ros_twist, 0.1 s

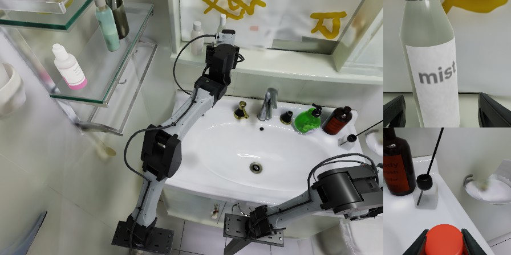R 162 -635 103, 82 -54 -20, -55 -84 1, 27. L 555 -124 386, 99 -15 -3, -15 -99 -1, 64. Camera -144 29 881, 57 -3 -82, -7 -100 -1

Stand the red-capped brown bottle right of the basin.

right_twist: {linear: {x: 0.001, y: -0.002, z: -0.006}, angular: {x: 0.00, y: 0.00, z: 0.00}}
right_gripper: {position: 0.012}
left_twist: {linear: {x: 0.016, y: -0.002, z: -0.003}, angular: {x: 0.00, y: 0.00, z: 0.00}}
left_gripper: {position: 0.063}
